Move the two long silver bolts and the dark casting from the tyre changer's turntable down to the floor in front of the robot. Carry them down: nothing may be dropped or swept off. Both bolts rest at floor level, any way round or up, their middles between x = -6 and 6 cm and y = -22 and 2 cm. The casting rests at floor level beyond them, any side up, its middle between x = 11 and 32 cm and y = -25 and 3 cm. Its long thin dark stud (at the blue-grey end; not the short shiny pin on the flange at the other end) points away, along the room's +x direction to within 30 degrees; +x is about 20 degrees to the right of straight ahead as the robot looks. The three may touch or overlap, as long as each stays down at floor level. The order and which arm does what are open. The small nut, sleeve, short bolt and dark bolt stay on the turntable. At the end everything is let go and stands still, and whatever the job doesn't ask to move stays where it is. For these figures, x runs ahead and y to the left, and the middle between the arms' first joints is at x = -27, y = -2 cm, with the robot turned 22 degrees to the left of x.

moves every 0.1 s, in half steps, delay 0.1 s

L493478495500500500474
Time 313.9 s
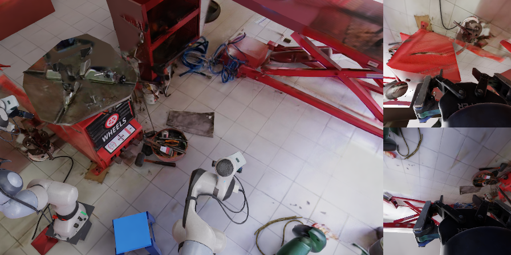C555 R544843427515587547404502527088e491804287 L266843510515587547404501528088e304784369

L488458490500500500474
L476416482498498500475
L468380474498498500491
L472340471492490502500
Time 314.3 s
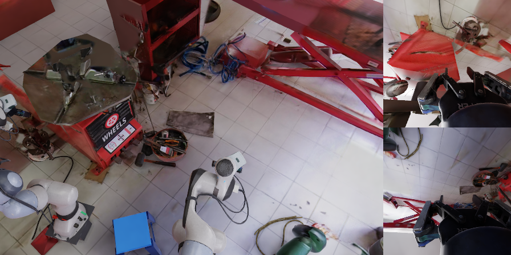C555 R544843427515587547404502527088e491804287 L264838509514587547404501528062e304784369

L478314472486482501500
L497302482476472503500
L505302497469464506500
L537326523464454505500
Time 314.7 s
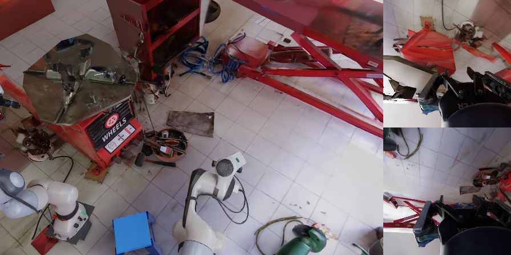C555 R544843427515587547404502527088e491804287 L263812504513589544402504520063e306783371

L566348546460446506500
L605400567465446501500
L631442576473446495500
L648480577480450492500
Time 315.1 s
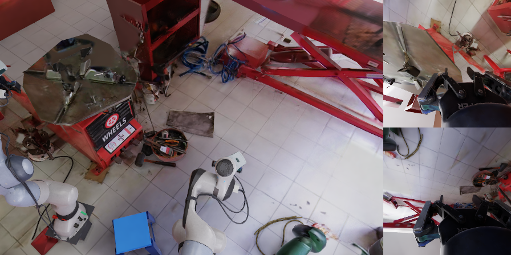C555 R544843427515587547404502527088e491804287 L276790509505594532400506496063e311778386

L654500569487452488500
L661504562491454484500
L667504559495456483500
L669504560496456480500
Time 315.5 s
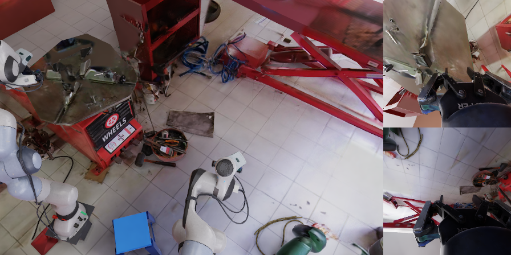C555 R544843427515587547404502527088e491804287 L301791520502596526405510471063e317776396

L670504566496456480500
L671504572496454480500
L672506576497454482500
L675506580497456482500
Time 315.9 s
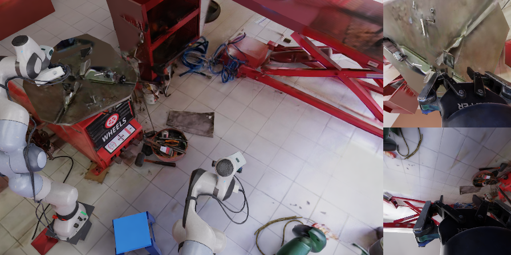C555 R544843427515587547404502527088e491804287 L327793528504597525415517450063e321776402

L675504582497456482500
L675504582496456480500
L675502582498456480500
L668502579498458482500
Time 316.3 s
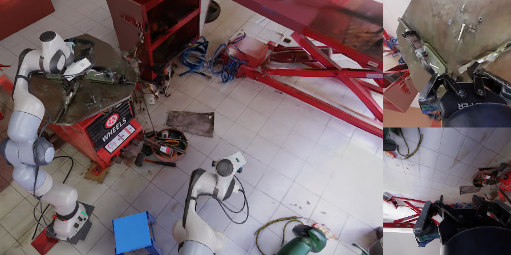C555 R544843427515587547404502527088e491804287 L353796537506597524430521432063e327777413

L664500576498460482500
L639498566497468484500
L618496558497472486500
L590494545498478490500
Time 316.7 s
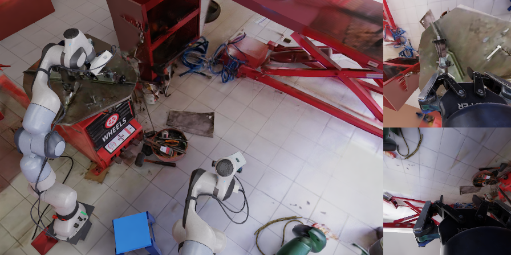C555 R544843427515587547404502527088e491804287 L377799547509596525446526420063e334781426

L572492535496482491500
L556490524496486493500
L546488517497488495500
L533488512497492495500
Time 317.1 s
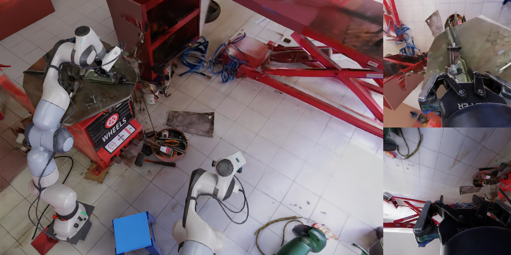C555 R544843427515587547404502527088e491804287 L387800552509596525454527415063e339785435

L522490506497494496500
L515490503
L510492500
L510492498
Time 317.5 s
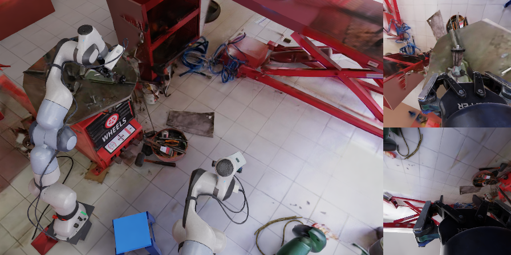C555 R544843427515587547404502527088e491804287 L389799553510596525456527414063e341788438

L507494496
L507494496
L507494496
L507494496
L507494496
L507494496
L507494496
L510496498
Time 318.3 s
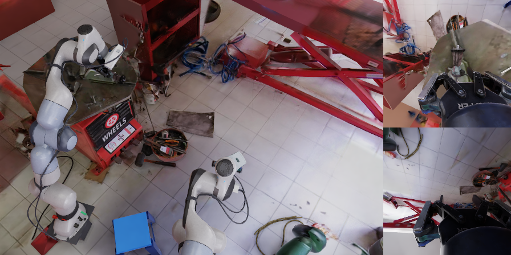C555 R544843427515587547404502527088e491804287 L389799553509596525456527414063e342788439

L508498500
L507500503
hold
hold
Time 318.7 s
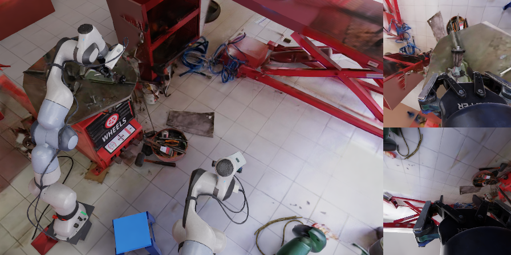C555 R544843427515587547404502527088e491804287 L390798553510596525457526414063e342789440

hold
hold
hold
hold
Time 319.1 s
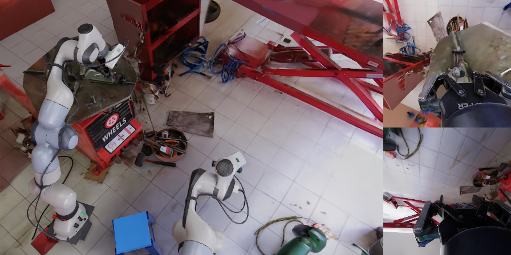C555 R544843427515587547404502527088e491804287 L390798553510596524457526414063e342789440

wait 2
L498506498
L499512496496502501500
L499514496
L499520496495502503500
L499520496495502503500
L499518496495502503500
L499518496495504503500
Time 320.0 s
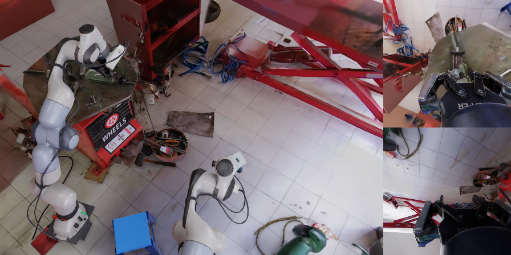C555 R544843427515587547404502527088e491804287 L390801552510597521457523413063e343790441

L499518496495504503500
L498514498495504503500
L498514498496504503500
L500516498496504503500
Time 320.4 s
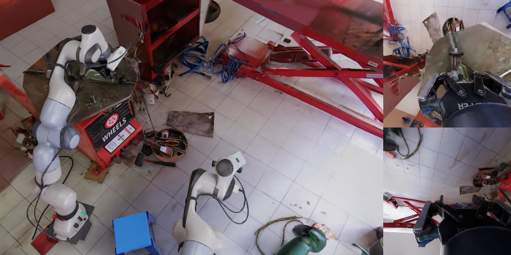C555 R544843427515587547404502527088e491804287 L390804551508598518456520412063e343790442

L500514498496504503500
L498516498496504503500
L498518498496504503500
L498516498496504503500
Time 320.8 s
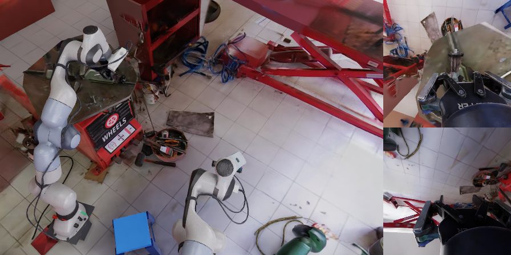C555 R544843427515587547404502527088e491804287 L391806551508598516456518412063e344791443

L498518498496504503500
L498520498
L498518500
L498520500
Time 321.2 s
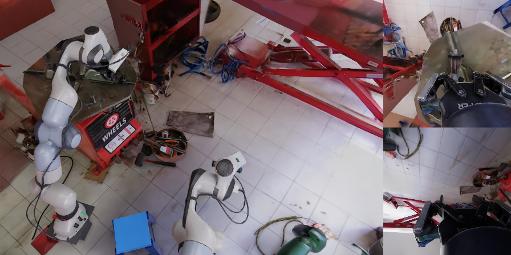C555 R544843427515587547404502527088e491804287 L391808551507599515456516412063e344791443

L496522501
L496520501
L496522501
L496522501
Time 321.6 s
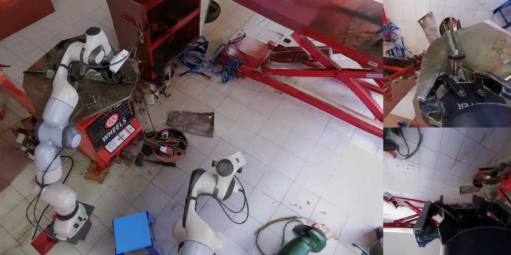C555 R544843427515587547404502527088e491804287 L391811552506599513456515412063e344792444

L496520499
L495520495
L495518493
L494516491
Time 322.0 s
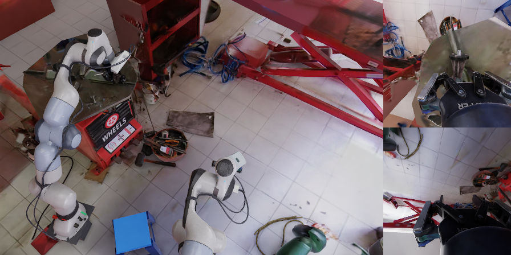C555 R544843427515587547404502527088e491804287 L392814553506599513456515412063e344792444

L492516489
L492516489
L491516487
L492520489
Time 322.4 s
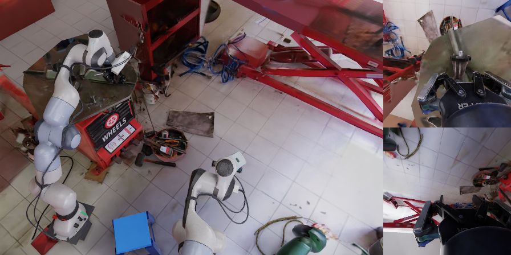C555 R544843427515587547404502527088e491804287 L392816554507599514456515412063e344791443

L492526489
L492528489
L500500500500500500500
hold
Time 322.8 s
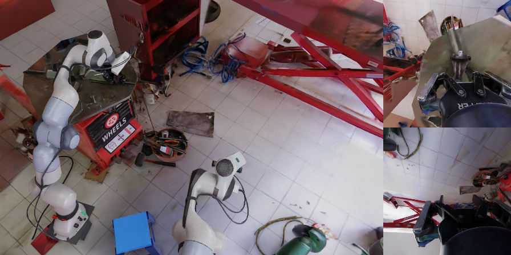C555 R544843427515587547404502527088e491804287 L392815554507599515456516412063e343790442

hold
hold
L500500500500500500460
L500500500500500500460
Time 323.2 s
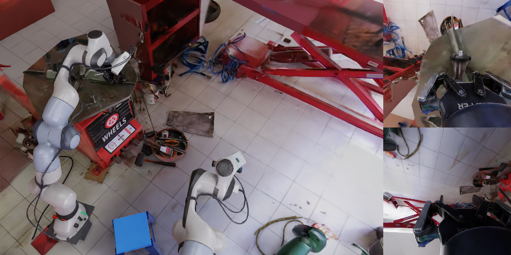C555 R544843427515587547404502527088e491804287 L392815554507599515456516412063e344790442

L500500500500500500460
L500504500500500500460
L500506502500500500468
L500504502500500500468
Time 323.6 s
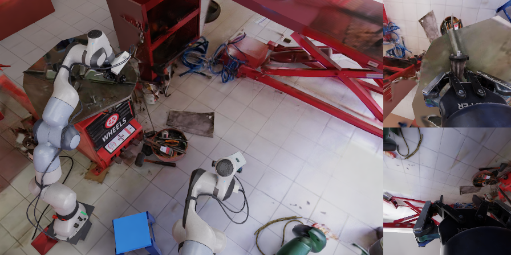C555 R544843427515587547404502527088e491804287 L392815554507599515456516412033e344790442

L500504502500500500468
L500504502
L500504502
L500504502
L500504502
L500504502
L500504502
L500504502
L500504502
L500504502
L500504502
L500504502
L500504502
L500482502506500499490
L500460502509500496490
L507418496519502492490
L513376491526504489490
L546356454528516488490
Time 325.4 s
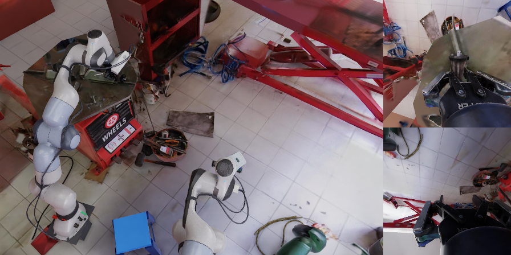C555 R544843427515587547404502527088e491804287 L393813555508598517456519412033e344790441

L573352414526526489490
L601386380519538494490
L617422361512546498490
L620460354507550503490
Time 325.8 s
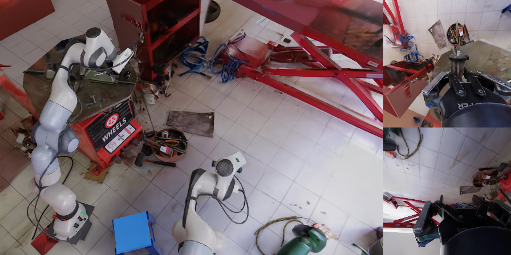C555 R544843427515587547404502527088e491804287 L406798545515596524448529420033e345787436

L614482353503550505490
L608498356502552508490
L603506359504552507490
L595520363505552507490
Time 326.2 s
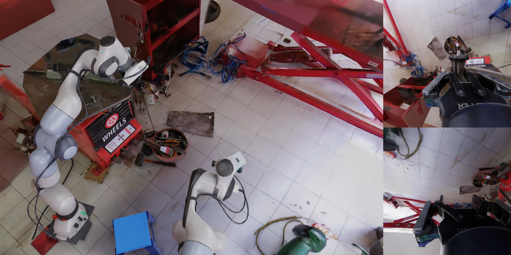C555 R544843427515587547404502527088e491804287 L428800525519596518430526434033e348785429

L592530366505552505490
L587546373507552505490
L584558377507552505490
L575576385507552503490
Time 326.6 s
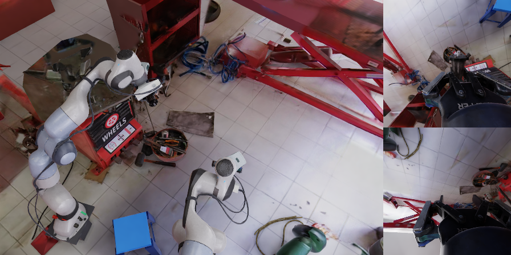C555 R544843427515587547404502527088e491804287 L447810507519598511415522452033e350784425

L568588393509550502490
L558600401508548500490
L551608406508548500490
L542616412508546498490
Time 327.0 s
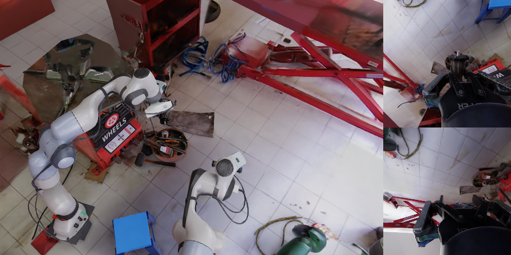C555 R544843427515587547404502527088e491804287 L462829493519598506406519473033e352784421

L537618419506544499490
L536622424506544499490
L539624429505544497490
L546626432505544497490
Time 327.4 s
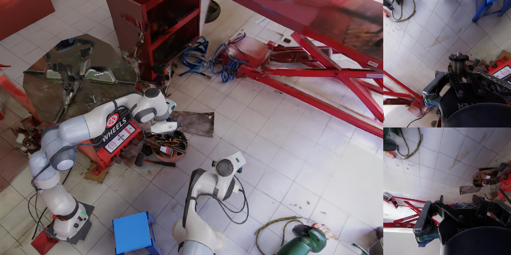C555 R544843427515587547404502527088e491804287 L470853482517598502402518491033e355784420

L552626433505544497490
L554626434505544497490
L559626435505546497490
L557626438505544497490
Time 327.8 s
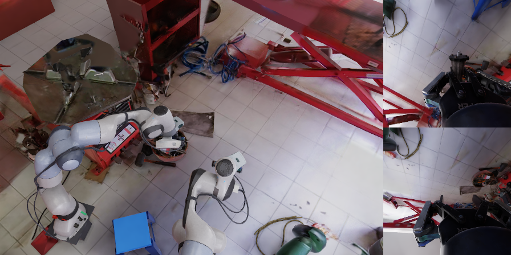C555 R544843427515587547404502527088e491804287 L477879472517599497402517509033e361788423

L556626442507544496490
L555626448507542496490
L552628455509540496490
L549628460509538496490
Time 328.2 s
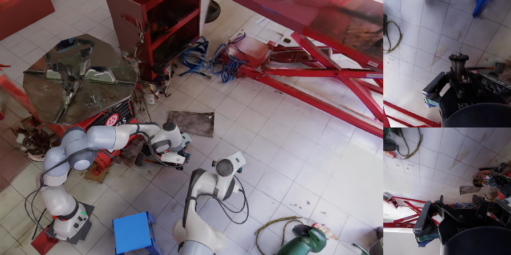C555 R544843427515587547404502527088e491804287 L485906463515599493405517525033e371797427

L550630464509536496490
L551630470507534496490
L552630475507530496490
L552632484509528494490
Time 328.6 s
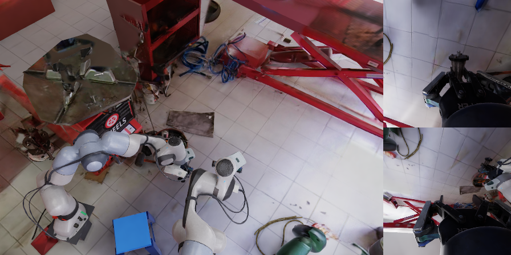C555 R544843427515587547404502527088e491804287 L488933456513599491408516537033e382809431

L551634490509526494490
L548620495509522494490
L544604497507520495490
L543578502507516493490
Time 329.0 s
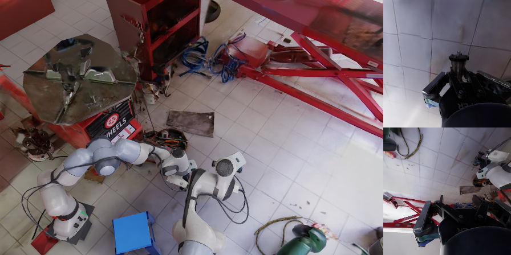C555 R544843427515587547404502527088e491804287 L490960453512599490411515543033e391825433

L542556504509516492490
L540532506509514492490
L538516507509514492490
L538502505507512493490
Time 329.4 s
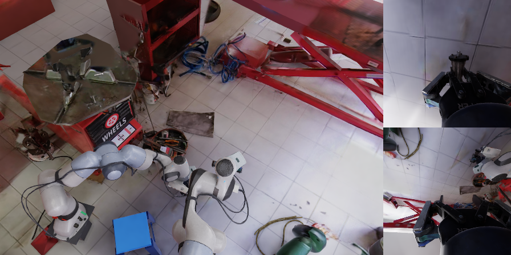C555 R544843427515587547404502527088e491804287 L491976453511599490412514545033e396838434

L538496505507512493490
L535488503507512493490
L535486503507512493490
L533476502507512493490
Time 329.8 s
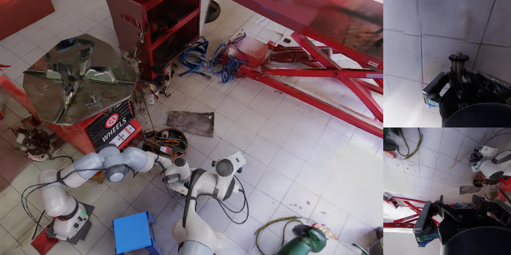C555 R544843427515587547404502527088e491804287 L491982453511599491412514545033e397843434

L533468502507512493490
L533460502507512493490
L531456504505512493490
L531456502505512493490
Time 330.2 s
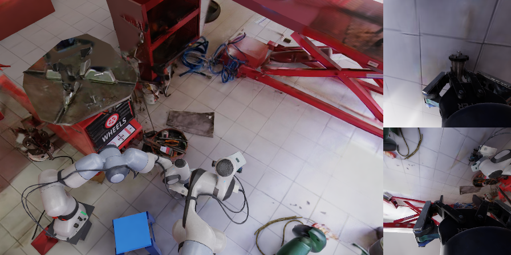C555 R544843427515587547404502527088e491804287 L492984453512599491412514545033e397845434

L529458502505512493490
L527458501505512493490
L527458501505512493490
L527464501505512493490
L527470501505512493490
L527470501505512493490
L529474502505512493490
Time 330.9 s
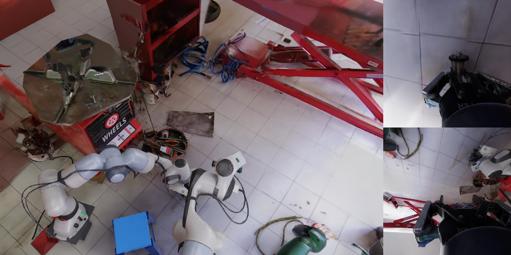C555 R544843427515587547404502527088e491804287 L492984453512599491412515545033e397846434

L531476502505510493490
L531474504505510493490
L533474504505510493490
L533476502505510493490
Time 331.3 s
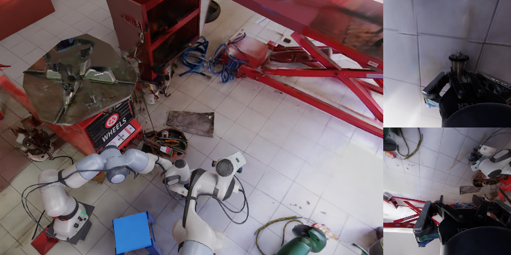C555 R544843427515587547404502527088e491804287 L492987453511599491412514545033e398847434

L533472502507512493490
L533474502507512493490
L531478500505512493490
L529478500505512493490
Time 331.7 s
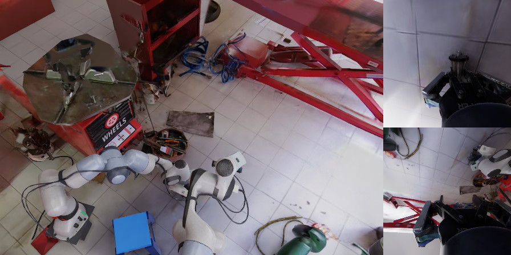C555 R544843427515587547404502527088e491804287 L492988453512599491412515545033e398849434

L526484499505510493490
L526490499505510495490
L524490499505510495490
L524496499505510495490
